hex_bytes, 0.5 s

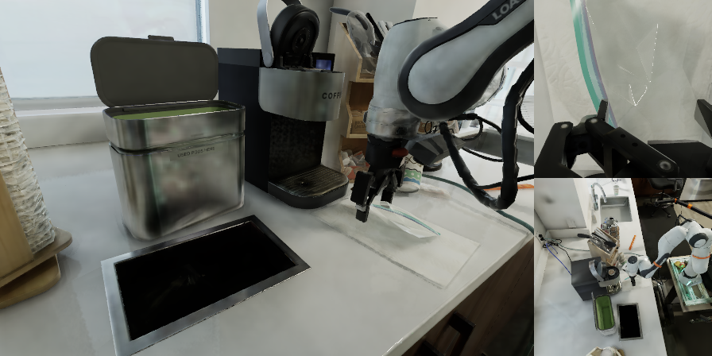R 232 290 482, 1 100 -2, -77 0 -64, 88. Camera 319, 2 41 91, 100 -5 0

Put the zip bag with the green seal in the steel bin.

8047FD8817F77FE7FF000
